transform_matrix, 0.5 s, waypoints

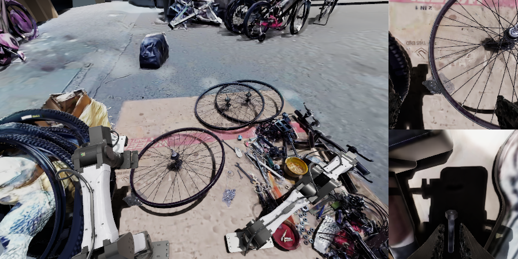R 262 -719 17, 21 -9 -97, -85 -50 -13, 17. L 274 275 325, 48 0 -87, 2 -100 1, 94. Camera -119 8 894, 69 -5 -72, -9 -100 -2
right matrix: 0.480 -0.853 0.205 0.262 -0.858 -0.505 -0.092 -0.719 0.182 -0.132 -0.974 0.017; gripper: 0.017
left matrix: 0.875 0.016 0.485 0.274 0.017 -1.000 0.003 0.275 0.485 0.005 -0.875 0.325; gripper: 0.094

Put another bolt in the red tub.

right matrix: 0.480 -0.855 0.196 0.264 -0.862 -0.502 -0.077 -0.716 0.164 -0.132 -0.978 0.012; gripper: 0.015
left matrix: 0.874 0.016 0.485 0.274 0.016 -1.000 0.003 0.275 0.485 0.005 -0.874 0.326
